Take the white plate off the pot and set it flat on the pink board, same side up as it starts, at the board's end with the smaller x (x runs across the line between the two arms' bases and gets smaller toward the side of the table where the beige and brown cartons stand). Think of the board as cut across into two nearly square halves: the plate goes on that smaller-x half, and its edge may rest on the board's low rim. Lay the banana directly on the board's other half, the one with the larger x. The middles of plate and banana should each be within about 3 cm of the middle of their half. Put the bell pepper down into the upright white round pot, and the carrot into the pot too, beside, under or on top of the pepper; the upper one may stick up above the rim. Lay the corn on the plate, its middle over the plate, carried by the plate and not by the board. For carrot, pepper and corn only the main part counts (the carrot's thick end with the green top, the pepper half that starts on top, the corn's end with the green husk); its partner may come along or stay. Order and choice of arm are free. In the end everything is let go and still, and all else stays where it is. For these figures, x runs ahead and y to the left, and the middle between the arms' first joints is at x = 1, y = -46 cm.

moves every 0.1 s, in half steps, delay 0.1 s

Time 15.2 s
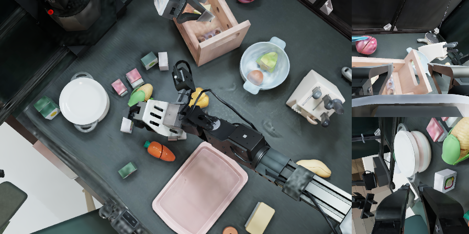C583 R470658272416549525547587486012 L520642325590541487489551585063

R456506519503494503500
R468500515504496502500
R472496511505496503500
R475498511503496503500
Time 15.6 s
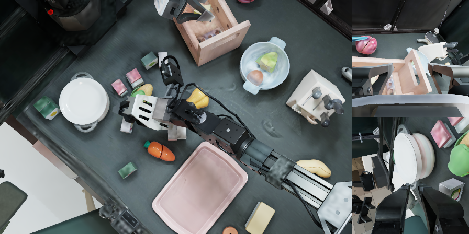C583 R465661275416549524547587488012 L520642325590541487489551585063

R475500508
R478494508
R482490507504498502500
R484492506
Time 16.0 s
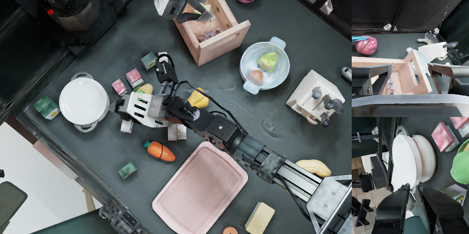C583 R462663276416549522547587488012 L520642325590541487489551585063

R484492506
R489492502
R492494499501498502500
R493492498
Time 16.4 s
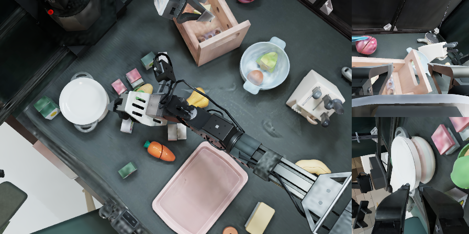C583 R461664277416549522548587489012 L520642325590541487489551585063

R493488498
R494484502
R493486501
R493484504
R493484504
R494484502
R493482501
R493484504
R493484501
R493484501
R493484501
R493484504
R493484501
R493484504
R482490507503498503500
R475494511501496502500
